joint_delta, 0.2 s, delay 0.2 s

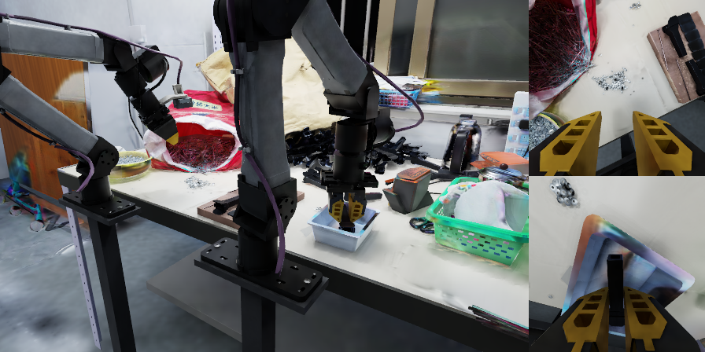R joints -15 85 44 -48 0 -43, 217 -289 37, 2 0 -100, 46 -89 1, 13. L joints -5 46 39 -56 11 18, 193 182 141, 44 -23 -87, -44 -90 1, 35. Camera -377 -501 337, 78 53 -33, 57 -82 0

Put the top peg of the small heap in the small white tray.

R501515499502504482487 L500500500500500500501
